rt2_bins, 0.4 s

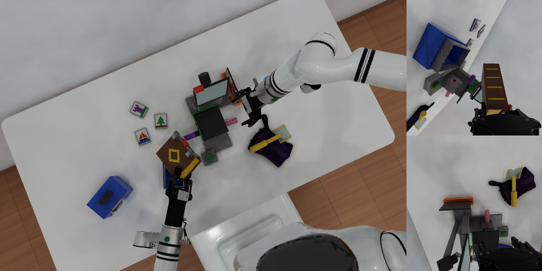R 381 -98 196, 2 34 -94, -100 6 0, 61. L 297 120 179, 80 -58 -13, 43 41 80, 40. Camera 275 76 1087, 10 -6 -99, -44 -90 1

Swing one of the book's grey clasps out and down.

0 128 128 128 128 128 128 0 133 102 121 158 87 97 155
